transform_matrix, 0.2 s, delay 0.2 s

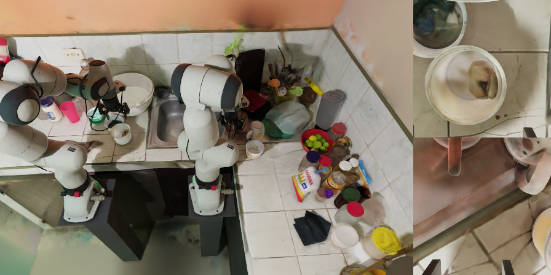R 286 -462 121, -11 -13 -99, -48 -86 16, 54. L 348 163 191, -1 1 -100, 1 -100 -1, 88. Camera -599 -267 1189, 62 -3 -78, -5 -100 0
right matrix: 0.873 -0.476 -0.110 0.286 -0.487 -0.864 -0.127 -0.462 -0.035 0.165 -0.986 0.121; gripper: 0.054
left matrix: 1.000 0.005 -0.008 0.348 0.005 -1.000 0.008 0.163 -0.008 -0.008 -1.000 0.191; gripper: 0.088

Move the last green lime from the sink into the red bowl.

right matrix: 0.934 -0.336 -0.119 0.284 -0.345 -0.937 -0.058 -0.381 -0.091 0.095 -0.991 0.123
left matrix: 1.000 -0.002 -0.008 0.348 -0.002 -1.000 0.000 0.163 -0.008 0.000 -1.000 0.190
